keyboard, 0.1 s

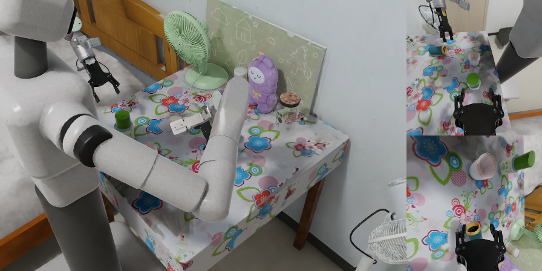R -3 884 959, -31 88 35, -38 -45 80, 69. L -331 825 1111, 48 65 -60, -78 1 -62, 69. Camera 1000, 0 68 74, 100 0 0

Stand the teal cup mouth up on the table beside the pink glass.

R> d15 f2 w7 k1 q2 l4
